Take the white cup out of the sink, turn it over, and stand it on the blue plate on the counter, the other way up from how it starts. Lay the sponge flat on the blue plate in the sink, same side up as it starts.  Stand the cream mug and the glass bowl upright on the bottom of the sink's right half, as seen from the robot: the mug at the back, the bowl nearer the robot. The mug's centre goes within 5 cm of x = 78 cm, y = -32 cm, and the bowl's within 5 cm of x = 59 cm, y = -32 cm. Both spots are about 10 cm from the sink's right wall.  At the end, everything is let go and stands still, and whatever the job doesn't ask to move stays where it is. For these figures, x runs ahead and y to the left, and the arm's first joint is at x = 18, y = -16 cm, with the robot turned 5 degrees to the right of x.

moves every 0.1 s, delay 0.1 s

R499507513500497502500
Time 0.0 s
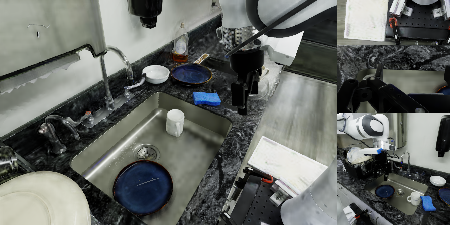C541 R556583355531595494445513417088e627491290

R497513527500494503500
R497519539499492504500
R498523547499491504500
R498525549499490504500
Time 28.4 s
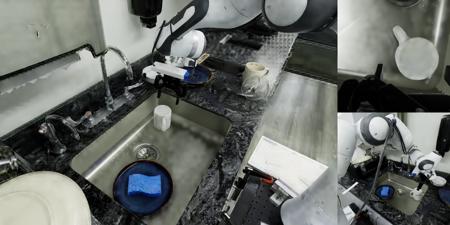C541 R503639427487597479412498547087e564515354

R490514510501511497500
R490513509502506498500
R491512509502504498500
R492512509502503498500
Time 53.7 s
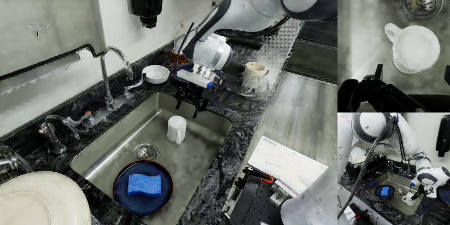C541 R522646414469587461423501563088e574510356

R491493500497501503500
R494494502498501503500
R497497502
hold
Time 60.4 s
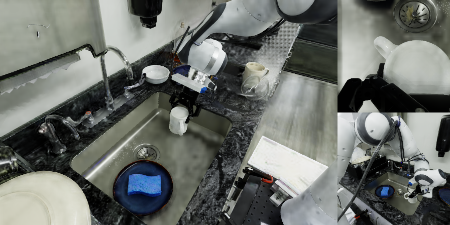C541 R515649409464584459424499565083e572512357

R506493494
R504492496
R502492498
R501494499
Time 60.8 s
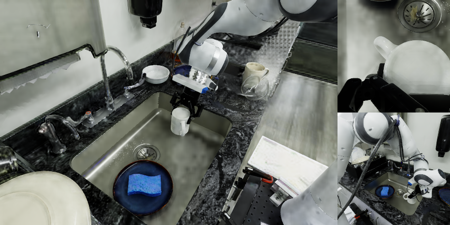C541 R516648408466584459424501565083e573511356

R500498500
hold
R500503502
R500504503
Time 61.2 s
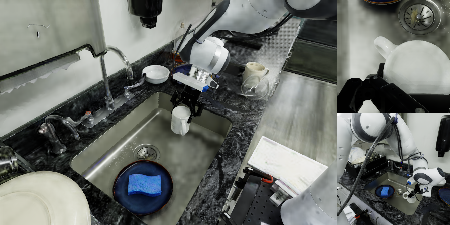C541 R516647407466584459424501565083e574509355

R500503503
R500502503
R499502502
R499502502
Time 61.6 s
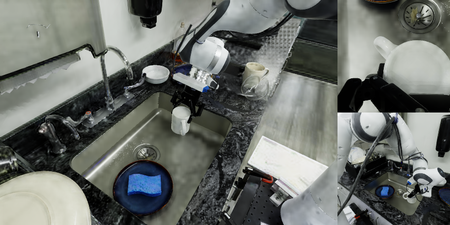C541 R516647407465585459424500565083e574509355

R499502501
R499502501
R499502501
R499502501
R499502502
R499501502
R499501502
R499500502
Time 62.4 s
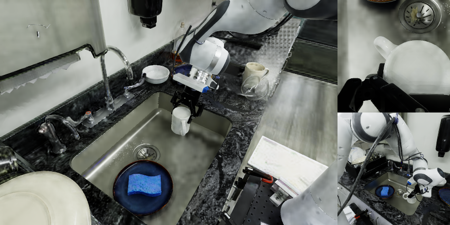C541 R516647407466585460424501565083e574510355

R499500502
R499500502
hold
hold
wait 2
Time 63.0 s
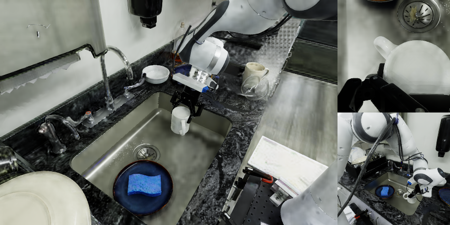C541 R516647408466585460424500565083e573510355

hold
R504486501504500493490
R507472502508500485490
R509458503512501480490
R507447501515502478490
R508443498516502477490
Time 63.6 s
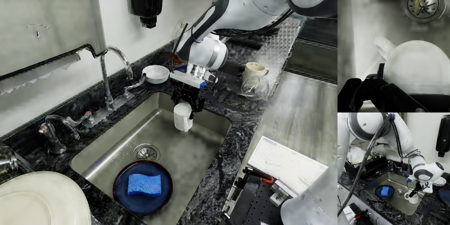C541 R519643411479591465424507565083e573507351

R512445496516503477490
R517451495515503478490
R521455494514503478490
R526461495513503478490
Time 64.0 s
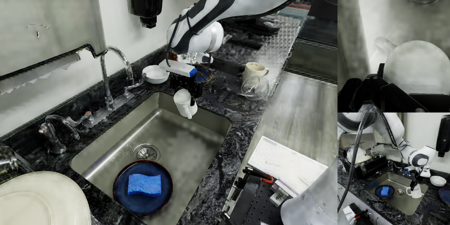C541 R520627414502598482427514567083e574500341

R529464497513503477490
R533471500513503477490
R535476503513502477490
R539485507513502477490
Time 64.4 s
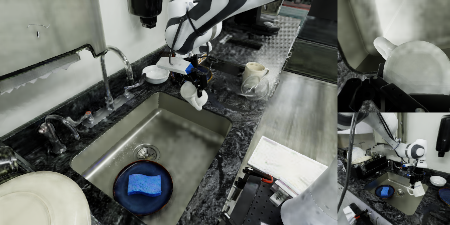C541 R529618416526596496433521571083e575497335

R542491510513502477490
R543497511513502477490
R543504512513501477490
R543510511513501476490
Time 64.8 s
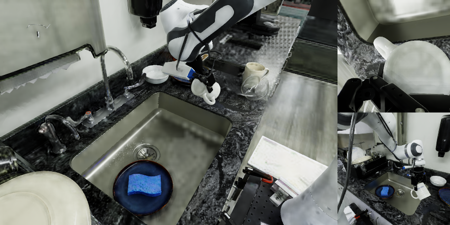C541 R541615421548587509440525576083e573497334

R542513511513501475490
R541515511513501475490
R539515511513501476490
R528510507509500482490
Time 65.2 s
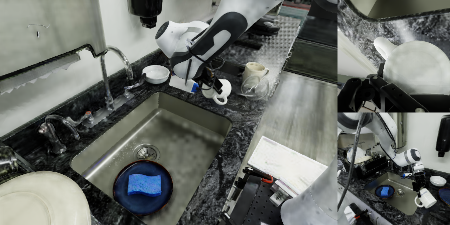C541 R554620426568571519448528581083e567501336

R524509506508500484490
R521507505507500486490
R519505505506500486490
R516504504505500488490
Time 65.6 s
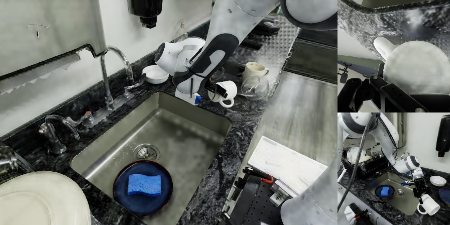C541 R562625428577559524453528584083e561506338

R510504503504500491490
R504504502502499494490
R501503501501499496490
R500502501501499497490
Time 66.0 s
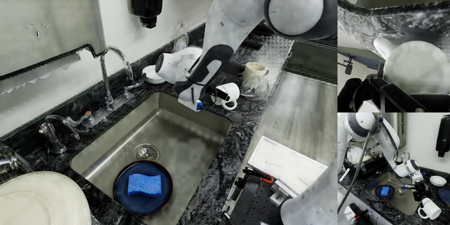C541 R565629429581553525456529585083e557510339

R500503501501499497490
R499504500
R499505500
R498503500
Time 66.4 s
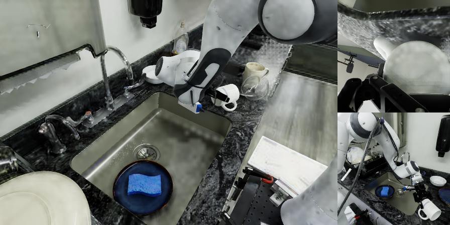C541 R566630429582551525456529585083e556512340

R498501500
R498499500
R498499500
R498499500
R498499500
R498499500
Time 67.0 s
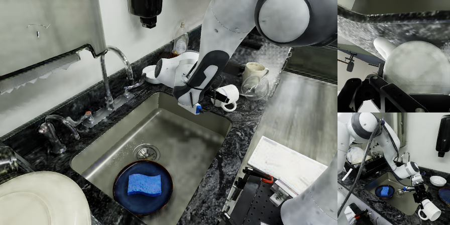C541 R565631429582551525456529585083e555512340

hold
hold
hold
hold
